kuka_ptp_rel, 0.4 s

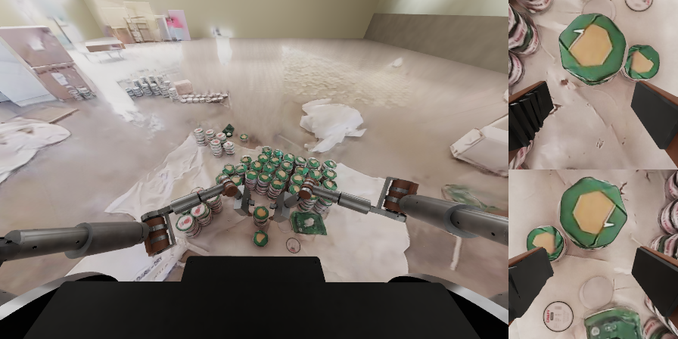R joints -52 67 27 -79 53 57 -19, 525 -113 168, 11 40 -91, 97 -26 1, 72. L joints -115 -96 140 -67 -31 67 39, 550 18 165, -4 -42 -91, -100 9 0, 72. Torso joints 15. Base. Camera 153 0 964, 67 0 -75, 0 -100 1

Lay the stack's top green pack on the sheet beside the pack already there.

R: PTP_REL {A1 -1.72, A2 4.88, A3 0.45, A4 10.35, A5 0.03, A6 -4.98, A7 -5.79}
R: GRIP(72.0)
L: PTP_REL {A1 -0.50, A2 -3.67, A3 -0.46, A4 12.16, A5 -0.31, A6 -7.88, A7 4.65}
L: GRIP(71.9)
